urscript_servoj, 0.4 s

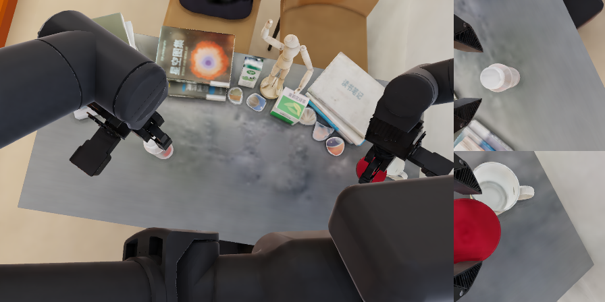R joints -121 -27 152 -124 33 -51 36, 167 -263 117, -31 -33 -89, -74 68 0, 87. L joints 10 137 5 -132 -55 -54 -4, 254 332 239, -5 4 -100, 59 81 0, 65. Camera 136 190 883, 12 -5 -99, -1 -100 5
servoj([-2.1096, -0.4770, 2.6530, -2.1603, 0.5682, -0.8919, 0.6347]) # right
rq_move(51) # right
servoj([0.1693, 2.3963, 0.0789, -2.3087, -0.9675, -0.9426, -0.0632]) # left
rq_move(102) # left

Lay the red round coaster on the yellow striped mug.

servoj([-2.1251, -0.4814, 2.6159, -2.1269, 0.7167, -1.0206, 0.5564]) # right
rq_move(65) # right
rq_move(100) # left
